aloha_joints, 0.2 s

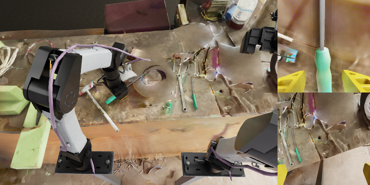R joints -27 78 96 -83 -5 -11, 257 -342 300, 43 -11 -90, -25 -97 0, 94. L joints -19 103 62 -48 0 28, 291 132 23, 2 0 -100, -73 -68 -1, 44. Camera -120 -2 710, 51 5 -86, 2 -100 -4
[-0.332, 1.804, 1.081, -0.833, -0.004, 0.488, 0.47, -0.469, 1.354, 1.684, -1.450, -0.094, -0.194, 1.00]

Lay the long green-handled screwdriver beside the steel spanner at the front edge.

[-0.334, 1.836, 1.085, -0.830, -0.004, 0.486, 0.46, -0.469, 1.354, 1.684, -1.450, -0.094, -0.194, 1.00]
